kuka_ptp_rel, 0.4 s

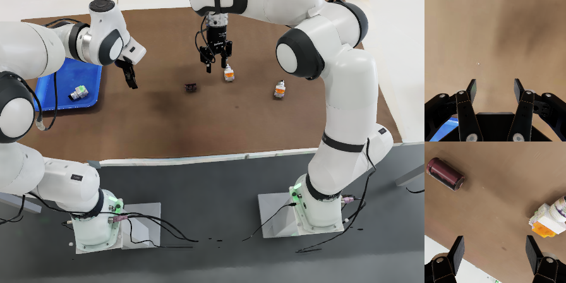R joints 29 29 -1 -90 16 94 -13, 469 -76 87, -49 5 -87, 50 -80 -33, 74. L joints -16 -10 -8 -142 0 135 58, 434 249 97, 3 3 -100, -98 -18 -3, 61. Camera -272 -23 967, 43 -1 -90, -7 -100 -2

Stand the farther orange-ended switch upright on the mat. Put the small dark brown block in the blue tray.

R: PTP_REL {A1 -1.13, A2 7.53, A3 -2.18, A4 11.35, A5 0.38, A6 -11.73, A7 12.04}
R: GRIP(73.7)
L: PTP_REL {A1 -2.60, A2 3.65, A3 -3.39, A4 4.49, A5 1.18, A6 -0.79, A7 -3.03}
L: GRIP(61.7)
